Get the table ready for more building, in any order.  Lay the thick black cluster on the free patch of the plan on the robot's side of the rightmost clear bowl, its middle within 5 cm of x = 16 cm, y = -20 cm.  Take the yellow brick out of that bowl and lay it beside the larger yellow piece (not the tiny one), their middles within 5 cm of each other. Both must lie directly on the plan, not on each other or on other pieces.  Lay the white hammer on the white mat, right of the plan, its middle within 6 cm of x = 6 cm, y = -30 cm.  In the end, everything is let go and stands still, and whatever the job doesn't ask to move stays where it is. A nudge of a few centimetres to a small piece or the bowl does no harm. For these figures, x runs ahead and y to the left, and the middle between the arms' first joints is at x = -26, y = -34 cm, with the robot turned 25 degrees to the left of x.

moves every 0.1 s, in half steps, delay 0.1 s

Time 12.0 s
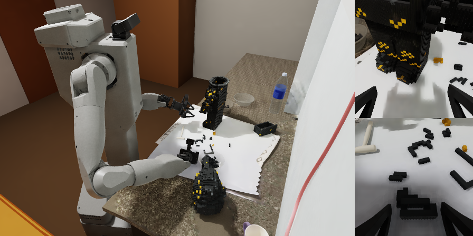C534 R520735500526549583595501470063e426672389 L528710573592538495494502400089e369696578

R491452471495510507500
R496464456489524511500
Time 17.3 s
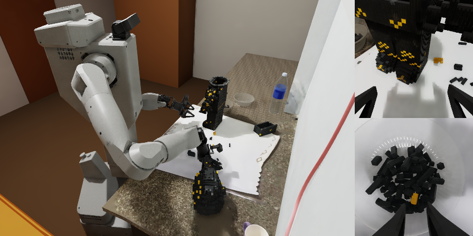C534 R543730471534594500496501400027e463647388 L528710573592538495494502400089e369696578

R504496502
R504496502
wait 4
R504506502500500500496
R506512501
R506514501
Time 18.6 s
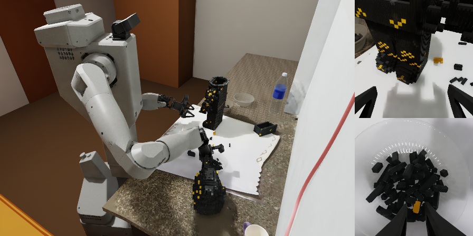C534 R545732472534594500495501400023e464648390 L528710573592538495494502400089e369696578

R498510500
R498506500500498500478
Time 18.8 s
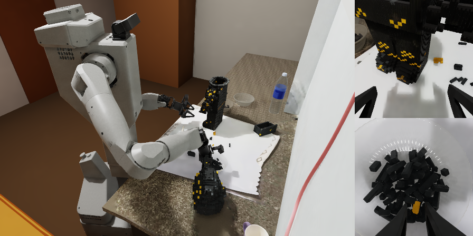C534 R545733472534594500495501400023e464648390 L528710573592538495494502400089e369696578

R498506500500500500478
R498506496498500500491
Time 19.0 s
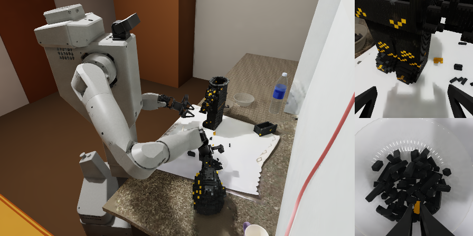C534 R545733473534594501496502400006e464648390 L528710573592538495494502400089e369696578

R496508496
R496508496
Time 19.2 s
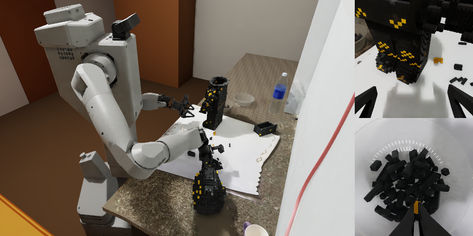C534 R545733473534594500496502400006e464648390 L528710573592538495494502400089e369696578

R498506496
R498506496
R498506496
R498506496
R498504496
R496506496
R496506498
R498504498
R496504498
R498496498
R500486500
R500472500
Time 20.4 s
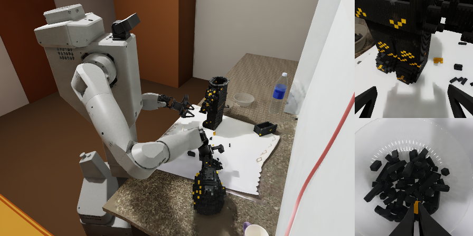C534 R545733472534594499496501400006e464648390 L528710573592538495494502400089e369696578

R500460504
R502466504
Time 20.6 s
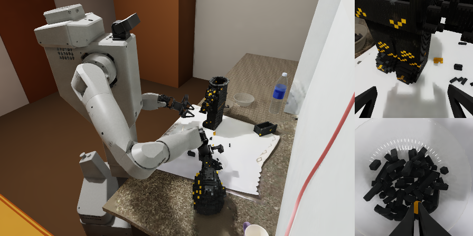C534 R543731472533594499496500400006e464647390 L528710573592538495494502400089e369696578

R508478503
R509486505
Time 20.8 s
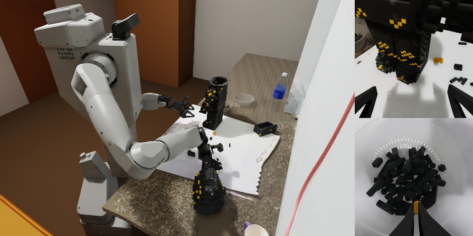C534 R544730472533594499496500400006e464647389 L528710573592538495494502400089e369696578

R507488505
R505488506
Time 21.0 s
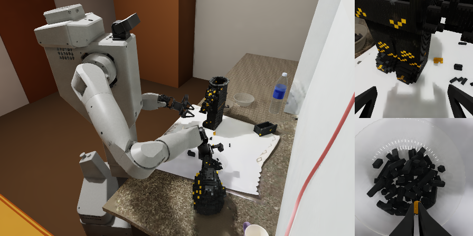C534 R544730472533594499496500400006e464647389 L528710573592538495494502400089e369696578

R505488506
R504490504
R504492502
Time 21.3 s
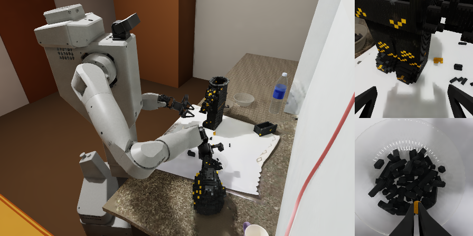C534 R544729472534594499496501400006e464646389 L528710573592538495494502400089e369696578

hold
hold
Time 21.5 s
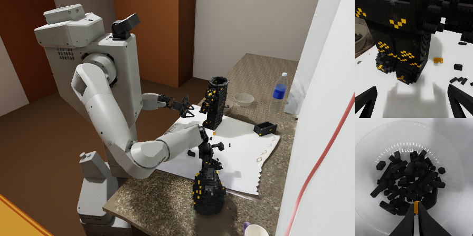C534 R545729472534594499496501400006e465646389 L528710573592538495494502400089e369696578

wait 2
R503482508500498500496
R504466518500496498496
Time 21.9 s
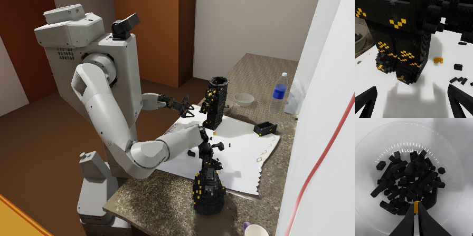C534 R544728473533594500496501400006e465645389 L528710573592538495494502400089e369696578

R518468542501486492496
R528480564505476487496
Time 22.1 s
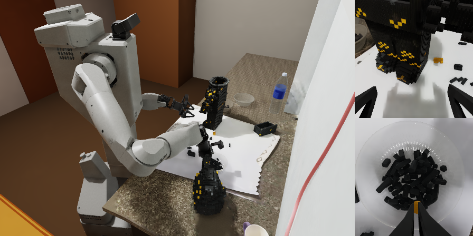C534 R545724475535594501500501400006e468643390 L528710573592538495494502400089e369696578

R521498570505476489496e517526531
R511510571503476494496e515534535
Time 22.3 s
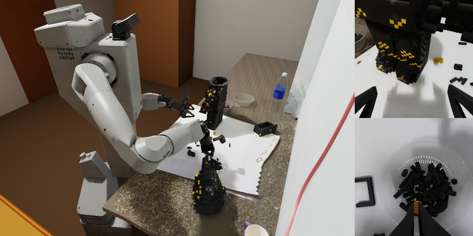C534 R549722482539592507510503401006e470643392 L528710573592538495494502400089e369696578

R511518571501476494496
R511516569501476494496
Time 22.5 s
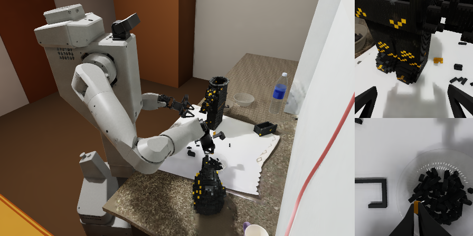C534 R549724488540591511517504402006e471646395 L528710573592538495494502400089e369696578

R515506575503476492496
R521504574503474490496e516530539
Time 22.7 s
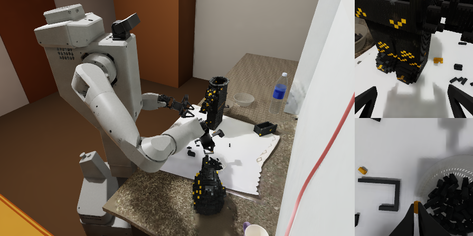C534 R551724496541590516526505404006e474647398 L528710573592538495494502400089e369696578

R521506570503476490496e512536539
R513514573503478494496
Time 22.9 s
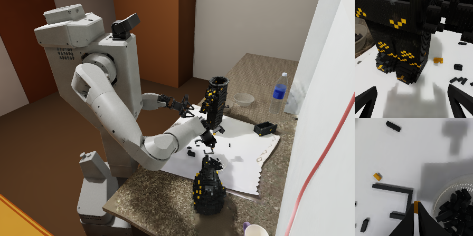C534 R555722503545587520534504406006e475650402 L528710573592538495494502400089e369696578

R507520574501474494496
R515510571503476492496e516526541
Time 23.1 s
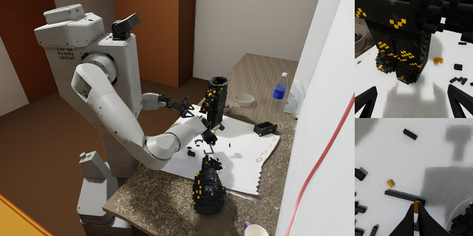C534 R554726510544586525543505410005e477652406 L528710573592538495494502400089e369696578

R519504573503476492496e514528543
R521506572503476492496
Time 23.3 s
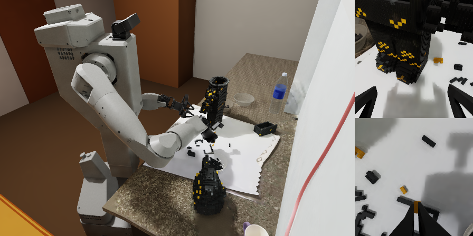C534 R558724516545584530550504414005e479654410 L528710573592538495494502400089e369696578

R509516571501476494496
R513510573503476492496
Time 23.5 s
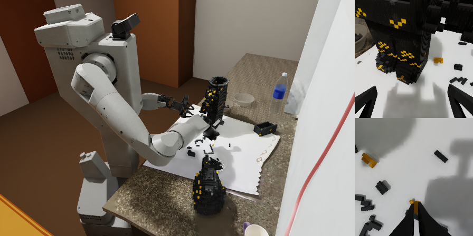C534 R558727523543583535558504418005e481655414 L528710573592538495494502400089e369696578

R523506574503474490496e519516548
R526504566503476488496e515520549
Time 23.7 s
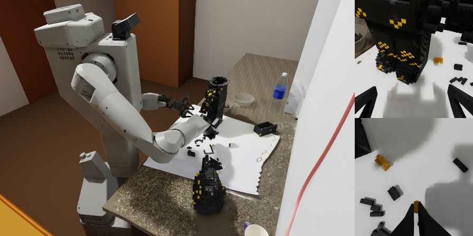C534 R560727530543581540566503425005e483656418 L528710573592538495494502400089e369696578

R523520556501486494496
R516540547500492498496
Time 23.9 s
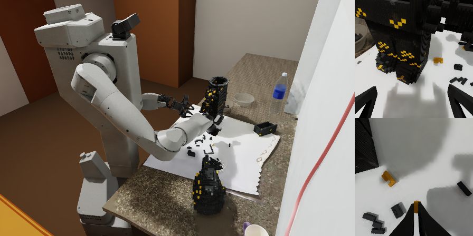C534 R563727536543579544570502428005e485657423 L528710573592538495494502400089e369696578

R518540540
R516528537502496498496e498528542
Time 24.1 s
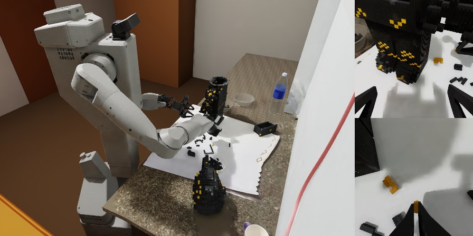C534 R565731539543579543570501429005e486658427 L528710573592538495494502400089e369696578

R511520527e493528533
R506526518
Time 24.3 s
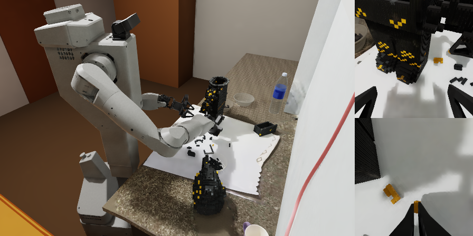C534 R567732542543578545571501430005e486660430 L528710573592538495494502400089e369696578

R501528512
R507520509
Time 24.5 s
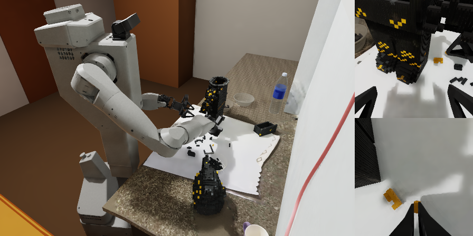C534 R567735543543579545571501430005e486662432 L528710573592538495494502400089e369696578

R505514514
R505514514
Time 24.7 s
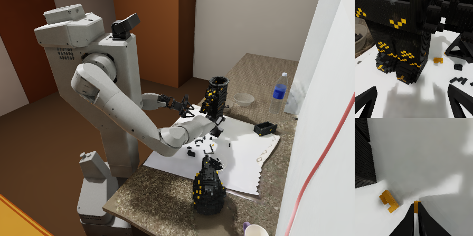C534 R569736543543579545571501430005e486662433 L528710573592538495494502400089e369696578

R503516512e494518519
R503516510e492520517
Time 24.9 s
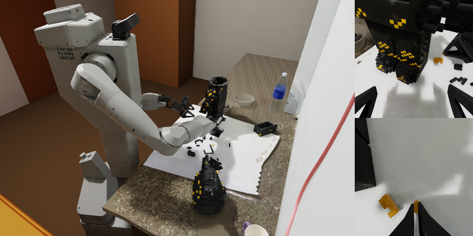C534 R569736544543578545572501430005e486663435 L528710573592538495494502400089e369696578

R497514508
R494510505
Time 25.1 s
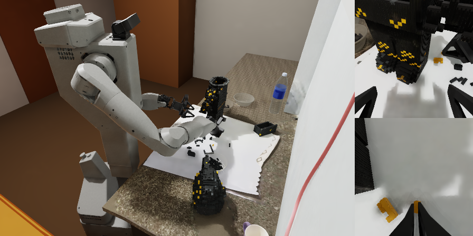C534 R570737545543578545571501430005e485664436 L528710573592538495494502400089e369696578

R496506502
R498506500
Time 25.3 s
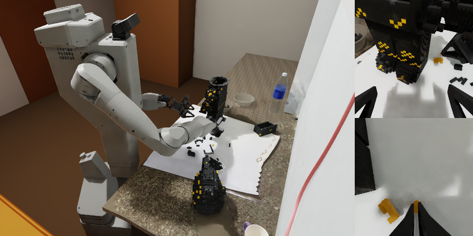C534 R570737546543578545571501430005e485664436 L528710573592538495494502400089e369696578

R498506500
R498506500
R498506500
R498504500
R498504498
R498504498
R498502498500500502514
R500500500500500502512
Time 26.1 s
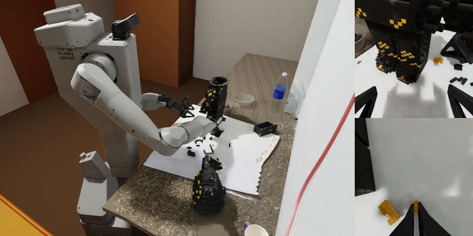C534 R570737546543578545571501430007e485664436 L528710573592538495494502400089e369696578

R491480491498500500509 L498500502
R485456485 L495500507
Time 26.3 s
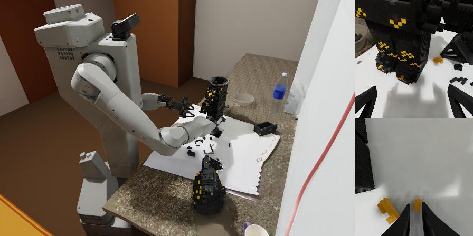C534 R569738545542579544572500430016e485664435 L528710573592538495494502400089e369696578

R471452469504492498500 L489502511
R469458449506486497500 L485502513e484490520
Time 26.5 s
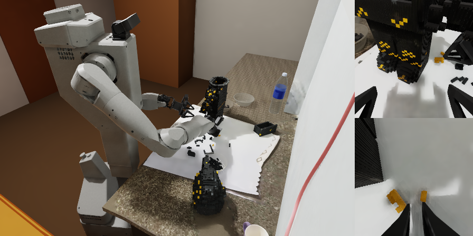C534 R563735544540579546574502433016e484663431 L528710574592539495494502400089e368696579

R472464436506484495500 L483500512e484490522
R468468439505484493500 L483500514
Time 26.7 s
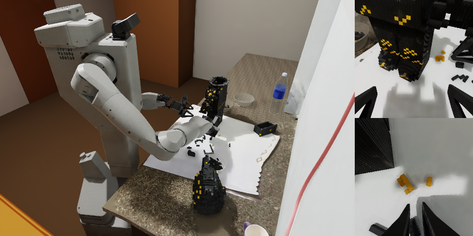C534 R559733538537579550578503437016e482661423 L526711575592539495493502400089e367695581

R459470450505482493500e467486427 L483500516
R452474458506480495500e462492435 L483500516
